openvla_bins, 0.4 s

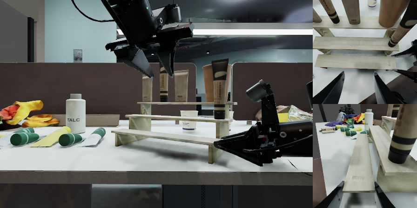R 135 76 354, -82 16 55, 56 1 83, 49. L 7 -63 366, 37 66 65, 86 2 -50, 44. Camera 116, 0 -100 0

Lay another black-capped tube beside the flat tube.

128 128 128 128 128 128 121 163 121 125 150 139 115 126
